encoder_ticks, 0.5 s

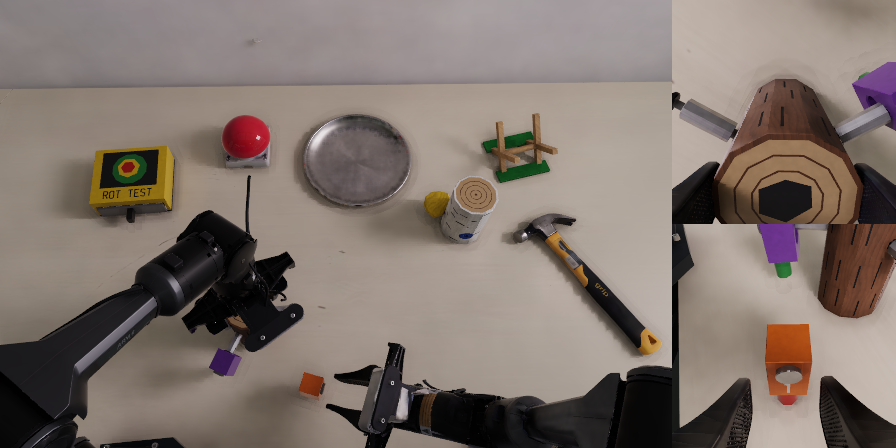R joints 58 95 -10 -9 -49 3, 108 -3 78, 25 83 -51, 96 -29 0, 36. L joints -37 95 -61 -2 63 111, 226 130 116, -2 1 -100, -56 83 2, 70. Camera 1 1 876, 43 0 -90, -2 -100 0
2711,3125,1933,1950,1494,2077,36,1627,3133,1351,2024,2768,3309,70

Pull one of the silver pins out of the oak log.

2501,2992,1840,1497,1568,2322,34,1628,3136,1356,2022,2756,3304,50
